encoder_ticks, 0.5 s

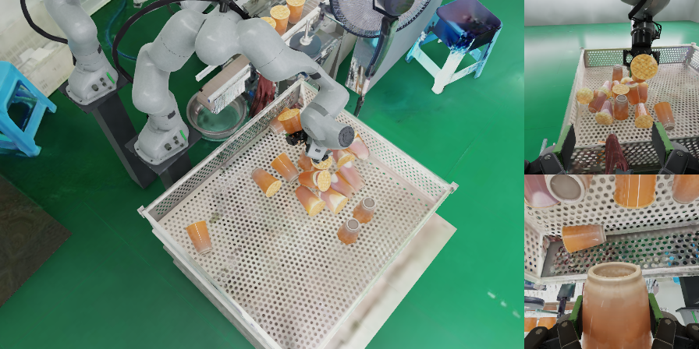R joints -47 36 -20 -104 35 97 17, 301 -613 71, 16 66 -74, -98 21 -2, 69. L joints -10 27 -24 -117 -92 124 140, 456 -292 211, -14 -96 -26, -99 14 3, 88. Camera -459 -1096 1399, 36 30 -88, 65 -76 0
1509,2459,1825,861,2451,3154,2245,69,1935,2354,1778,722,1004,3464,3640,88

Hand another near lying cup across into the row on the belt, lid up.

1539,2386,1852,791,2493,3089,2307,28,1913,2384,1767,757,1033,3447,3645,88
